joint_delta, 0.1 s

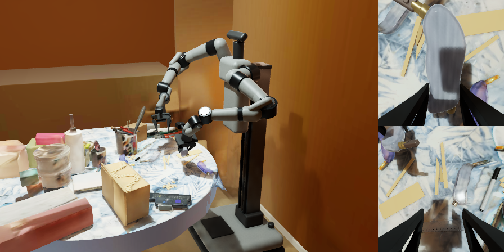R joints -60 40 -75 -99 51 33 -24, 424 1 129, 8 58 -81, 94 -31 -13, 55. L joints 6 73 -3 -134 3 26 -69, 375 205 94, 1 -45 -89, -100 -5 1, 41. Camera 908 1767 825, -32 -88 -34, -94 34 0

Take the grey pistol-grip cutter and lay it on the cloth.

R484408511563516609531501 L454499433505391548477459
